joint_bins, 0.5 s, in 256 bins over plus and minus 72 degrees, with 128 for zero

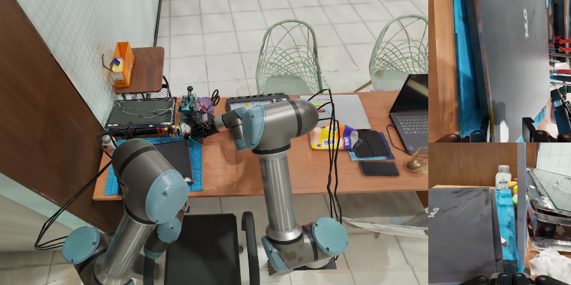R joints 103 -44 106 -168 -29 108, 527 96 35, -6 89 -46, 100 7 1, 0. L joints -139 -130 -153 58 126 -301, 283 108 40, 82 -5 -57, 57 -3 82, 39. Camera -165 -41 1070, 53 0 -85, -3 -100 -2

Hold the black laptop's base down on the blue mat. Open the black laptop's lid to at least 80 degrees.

128 128 128 128 128 128 0 128 138 127 119 128 128 115
